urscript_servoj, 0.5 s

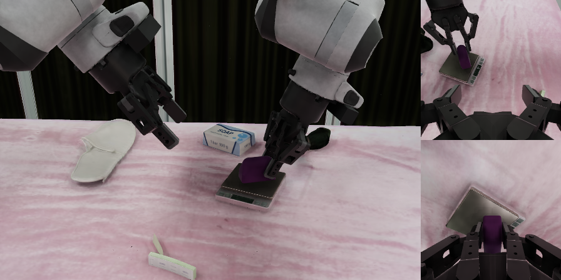R joints 6 37 4 -102 30 130 13, 608 -71 61, -15 40 -90, -94 -34 0, 25. L joints -15 10 9 -132 -59 131 80, 513 79 167, 3 -64 -77, -100 -5 0, 85. Camera -133 -56 485, 88 11 -46, 13 -99 0
servoj([0.1065, 0.6482, 0.0656, -1.7881, 0.5297, 2.2741, 0.2215]) # right
rq_move(179) # right
servoj([-0.2575, 0.1760, 0.1489, -2.3002, -1.0384, 2.2852, 1.4014]) # left
rq_move(0) # left

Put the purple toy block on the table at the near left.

servoj([0.1582, 0.4506, 0.0838, -2.0183, 0.6044, 2.3832, 0.3479]) # right
rq_move(255) # right
